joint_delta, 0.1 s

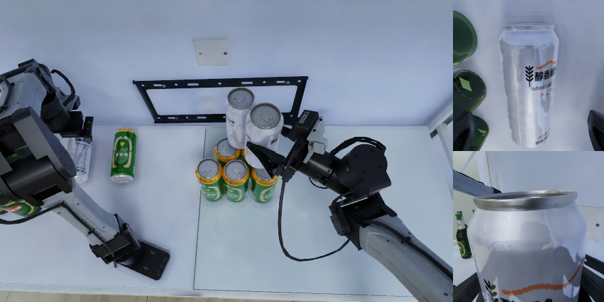R joints 40 91 54 44 -40 5, 283 66 314, 18 98 10, 98 -18 0, 67. L joints 50 103 82 -65 -9 22, 203 592 107, -8 16 -98, 47 -87 -18, 98. Camera -1 3 787, 42 21 -88, 37 -93 -5

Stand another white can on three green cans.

R508536487620511507459 L500500500500500500501
